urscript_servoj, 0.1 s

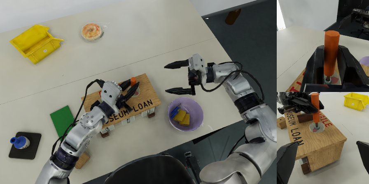R joints -34 -74 22 16 64 0 69, 314 -177 184, 35 91 -24, 93 -36 0, 82. L joints -50 36 -40 -12 -54 18 -8, 334 -69 188, 45 -89 -1, -89 -45 0, 15. Camera 82 8 688, 40 -14 -91, -34 -94 0
servoj([-0.5886, -1.2880, 0.3893, 0.2761, 1.1107, -0.0052, 1.2129]) # right
rq_move(3) # right
servoj([-0.8654, 0.6301, -0.6978, -0.2016, -0.9419, 0.3114, -0.1380]) # left
rq_move(207) # left

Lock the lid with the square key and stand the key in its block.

rq_move(1) # right
servoj([-0.9530, 0.6308, -0.7027, 0.0281, -0.9512, 0.2335, -0.5017]) # left
rq_move(255) # left
